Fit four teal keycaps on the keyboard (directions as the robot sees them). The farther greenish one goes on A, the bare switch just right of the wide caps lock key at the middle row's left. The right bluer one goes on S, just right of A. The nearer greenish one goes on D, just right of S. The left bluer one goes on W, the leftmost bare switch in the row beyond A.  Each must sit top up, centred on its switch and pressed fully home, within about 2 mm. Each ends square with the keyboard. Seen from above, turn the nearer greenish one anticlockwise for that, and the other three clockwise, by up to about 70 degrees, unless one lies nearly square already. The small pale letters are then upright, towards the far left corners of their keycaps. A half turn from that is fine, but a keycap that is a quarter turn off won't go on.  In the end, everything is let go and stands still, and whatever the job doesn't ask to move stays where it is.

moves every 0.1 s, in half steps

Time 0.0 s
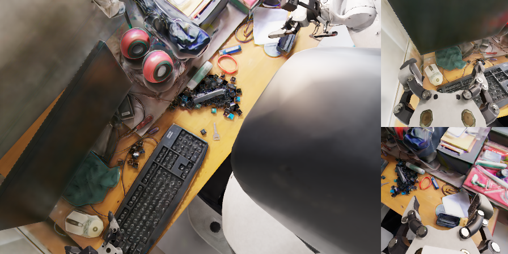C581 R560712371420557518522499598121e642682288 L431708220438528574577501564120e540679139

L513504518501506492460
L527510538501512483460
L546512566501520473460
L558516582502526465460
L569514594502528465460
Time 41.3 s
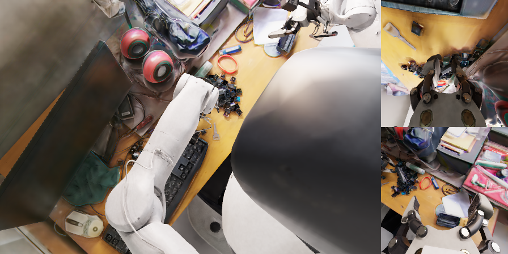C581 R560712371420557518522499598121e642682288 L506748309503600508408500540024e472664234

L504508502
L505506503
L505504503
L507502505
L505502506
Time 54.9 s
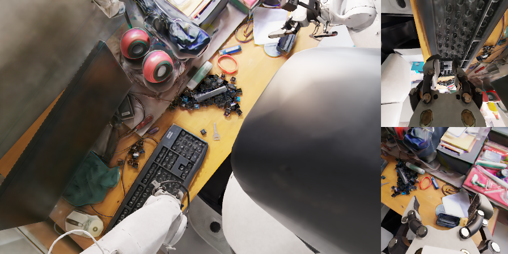C581 R560712371420557518522499598121e642682288 L486736241499599517413490549027e454606205

L583502598507490496500e473590518
L581502599508484494500
L584502599506484492500
L582502601506484492500e499610543
L582500601506482492500
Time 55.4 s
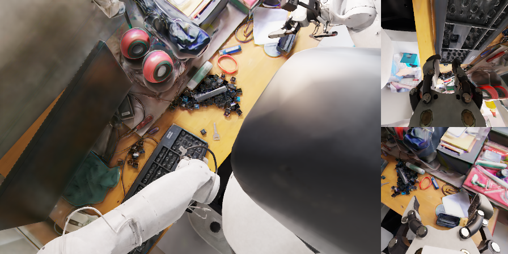C581 R560712371420557518522499598121e642682288 L504737265499598522407491535027e452630214

L581500599505480493500
L581500599505480493500
L580502600505480493500
L578502599502480493500
L576500599502480493495
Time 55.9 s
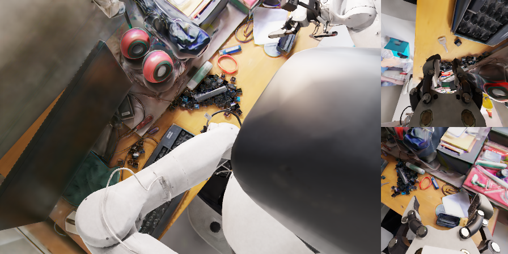C581 R560712371420557518522499598121e642682288 L521737288499597524402494520027e461647230

L574500600502478493495e573562561
L574504600500478494494e582558559
L574506600499478493500
L560512583499484493500
L544518565499488496500
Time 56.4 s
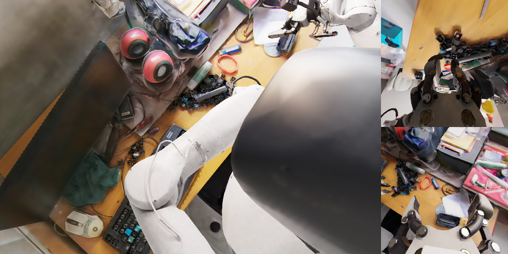C581 R560712371420557518522499598121e642682288 L540738313500597525400500501020e482659245

L524522537499492498500e549538511
L514520520e531542497
L510514502
L507504499
hold
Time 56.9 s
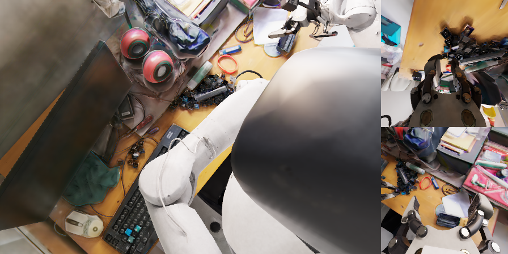C581 R560712371420557518522499598121e642682288 L542741317500597524400500499020e488665246

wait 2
L501506502
L501512502
L501514502
L501516502500498500500e515532487
L501510502e516536484
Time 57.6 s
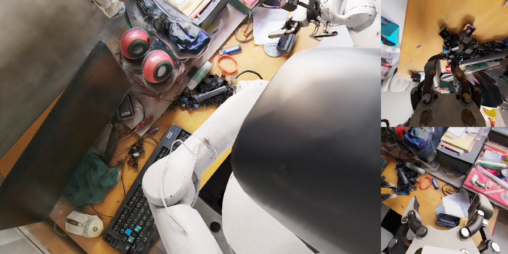C581 R560712371420557518522499598121e642682288 L542744318499597525400499499020e490668245

L505512496
L501514502
L498516501
L501516502e514522491
L501510502e514520491
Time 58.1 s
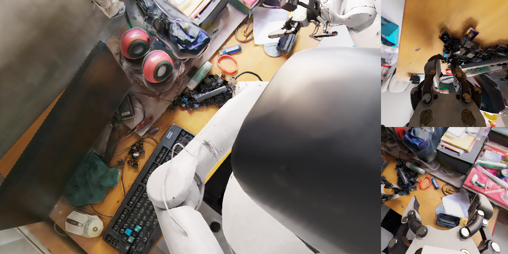C581 R560712371420557518522499598121e642682288 L542747318499597525400500498020e492672243

L505512496
L500514500
L497512500
L499510498
L500510500
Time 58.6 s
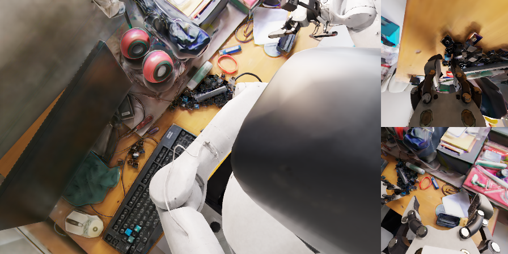C581 R560712371420557518522499598121e642682288 L542749318500597524400500498020e493674242

L500510500
L500506500e509514492
L503504500e512516492
L506506498
L503506497
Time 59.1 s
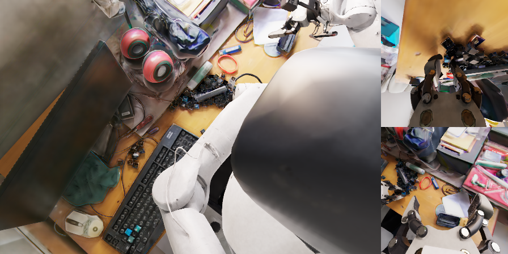C581 R560712371420557518522499598121e642682288 L543751318500597524400500498020e495677241

L503506500
L503504500
hold
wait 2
L500500500500500500495
L500500500500500500495
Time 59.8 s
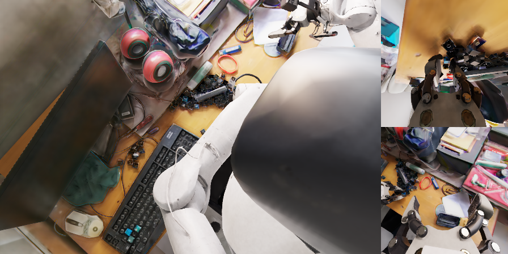C581 R560712371420557518522499598121e642682288 L543751318500597524400500498017e495677241

L500500500500500500491
L500500500500500500493
L500500500500500500494
L500500500500500500495
L500500500500500500495
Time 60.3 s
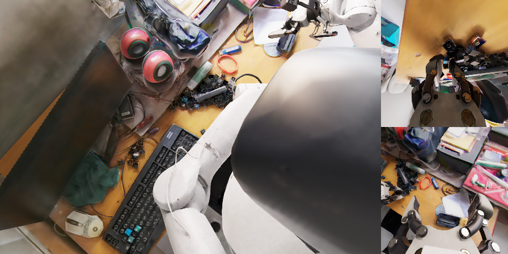C581 R560712371420557518522499598121e642682288 L543751318500597524400500498013e495677241

L500496500500500500505
L500492500
L500484500
L500476500
L491462492497502503500
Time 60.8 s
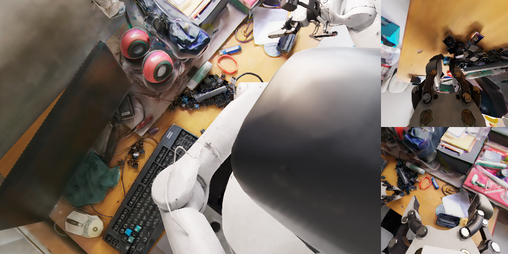C581 R560712371420557518522499598121e642682288 L543748317499597524400500498013e493675241

L480452486497506505500
L453444466493514511500
L432440447487522516500
L417442439486526520500
L412446436485528523500e424406496
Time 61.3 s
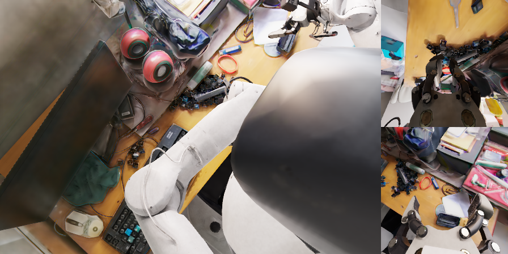C581 R560712371420557518522499598121e642682288 L531736307492598515401490513013e481665241

L407452430484530524500e427394494
L398454432486532527500
L401458426485530526500
L406460423482530525500e452404475
L406462423481530524500e460396474
